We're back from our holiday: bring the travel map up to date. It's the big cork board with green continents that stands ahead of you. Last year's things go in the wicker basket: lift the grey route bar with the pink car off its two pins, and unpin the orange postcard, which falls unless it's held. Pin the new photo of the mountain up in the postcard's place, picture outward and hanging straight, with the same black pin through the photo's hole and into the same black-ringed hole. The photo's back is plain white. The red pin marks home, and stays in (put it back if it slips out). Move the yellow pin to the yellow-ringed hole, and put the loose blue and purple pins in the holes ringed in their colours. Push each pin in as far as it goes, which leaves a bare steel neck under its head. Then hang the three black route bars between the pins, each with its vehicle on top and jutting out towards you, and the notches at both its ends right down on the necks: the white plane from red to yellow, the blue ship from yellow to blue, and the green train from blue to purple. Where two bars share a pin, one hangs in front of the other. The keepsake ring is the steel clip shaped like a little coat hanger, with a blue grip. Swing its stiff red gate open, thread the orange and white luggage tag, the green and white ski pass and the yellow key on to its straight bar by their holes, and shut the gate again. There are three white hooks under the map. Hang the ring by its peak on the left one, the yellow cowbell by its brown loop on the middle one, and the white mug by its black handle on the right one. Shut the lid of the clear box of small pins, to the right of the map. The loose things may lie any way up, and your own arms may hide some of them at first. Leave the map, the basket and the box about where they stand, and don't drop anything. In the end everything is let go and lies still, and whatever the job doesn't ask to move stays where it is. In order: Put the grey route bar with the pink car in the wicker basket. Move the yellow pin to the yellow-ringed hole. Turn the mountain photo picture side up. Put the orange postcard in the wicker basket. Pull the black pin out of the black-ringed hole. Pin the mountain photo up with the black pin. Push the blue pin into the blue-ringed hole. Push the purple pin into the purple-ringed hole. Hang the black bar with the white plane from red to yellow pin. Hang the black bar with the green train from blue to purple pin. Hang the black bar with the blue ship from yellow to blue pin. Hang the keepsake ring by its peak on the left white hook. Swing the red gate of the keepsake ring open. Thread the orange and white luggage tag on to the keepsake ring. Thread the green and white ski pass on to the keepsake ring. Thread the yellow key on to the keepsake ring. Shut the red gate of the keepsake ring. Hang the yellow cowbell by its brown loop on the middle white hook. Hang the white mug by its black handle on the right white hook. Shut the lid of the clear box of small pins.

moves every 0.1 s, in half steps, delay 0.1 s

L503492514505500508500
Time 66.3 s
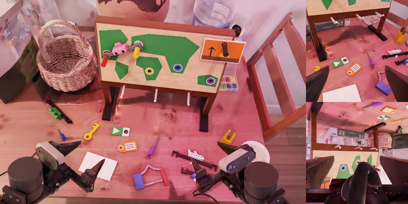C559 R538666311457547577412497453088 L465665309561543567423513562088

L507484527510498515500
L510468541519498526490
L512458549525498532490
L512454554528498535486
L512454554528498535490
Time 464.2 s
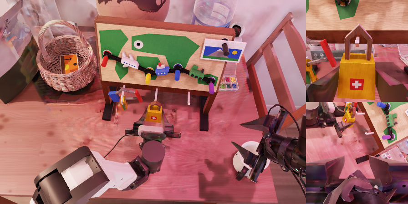C559 R553644318449566556545465582046 L508683353510508599401498510049

R513508501497506493500
R512508503497506493500
R512508503497506493500
R515510502498506492500
R515510502498506492500
R515508502498506492500
R513508501499506495500
R513508501499504495500 L500500500498500499490
R512510503497504493500 L500500500497500498490
R512510503497504493500 L501500503495500497490
R513508501498506492500 L500496507
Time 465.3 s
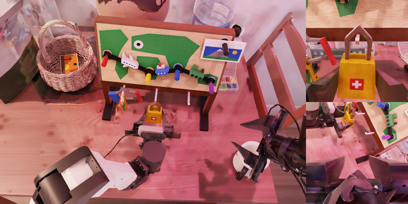C559 R553644318449566555545466582046 L508684352510510599401499510049

R513508501500506493500 L500494512
R513508501500506493500 L501494514
R514508504498506492500 L503494514
R514508504497506493500 L503498514
R514510504497506493500 L503500514
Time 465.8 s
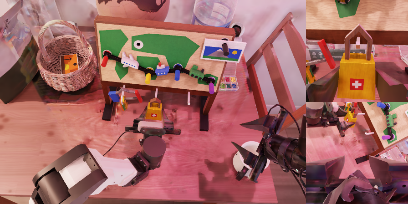C559 R553644318449565556545465582046 L509683355510511599401500510049

R513510501497506493500 L502500513
R513508501499506495500 L502502513
R513508501499506495500 L502504513
R513508501497504493500 L503506511
R512510503497504493500 L503504511
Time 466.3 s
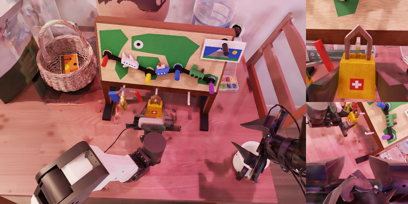C559 R553644318449565556545465582046 L509684358510511599401500510049

R512510503497504493500 L502504513
R513508501500506493500 L502504513
R513508501500506493500 L502502513
R512508503500506493500 L503500514
R514510504497506493500 L502500513
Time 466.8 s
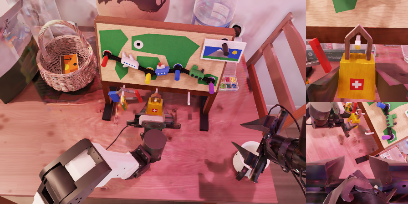C559 R553644318449565556545465582046 L509686361510511599401501510049

R514510504497506493500 L502502513
R515510502497506493500 L503500514
R513508501497506493500 L503500514
R513508501497504493500 L501504510
R513508501500504493500 L500510507
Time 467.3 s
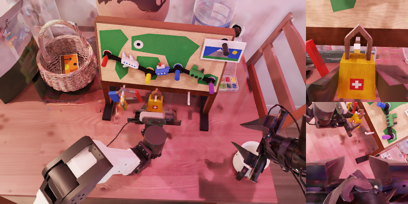C559 R553644318449566556545465582046 L510686364510511599401501510049

R513508501500504493500 L501506505
R512508503499506495500 L502506504
R512508503497506493500 L502506501
R512508503497506493500 L500508500
R512508503498504492500
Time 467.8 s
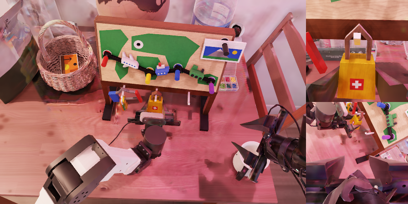C559 R553644318449565556545465582046 L510689365510511599401501510049

R515510502498506492500
R515510502498506492500
R515510502499506495500
R513510501499506495500
R512508503499504495500
R512508503498504492500
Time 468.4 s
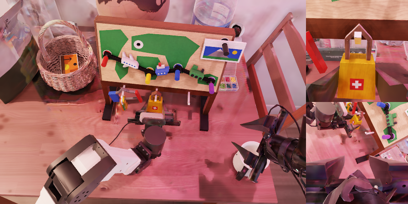C559 R553644318449565556545465582046 L509689365510511599401501510049

R512508503498504492500
R513508501498506492500
R513508501498506492500
R515508502499506495500
R515508502499506495500
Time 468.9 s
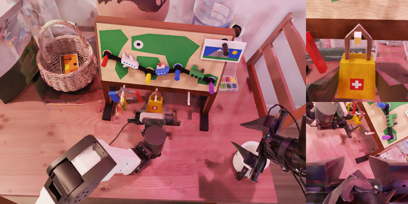C559 R553644318449566556545465582046 L509689365510511599401501510049

R512508503497504493500
R512510503497504493500
R512508500500504493500
R512508500500504493500
R512508503500504493500
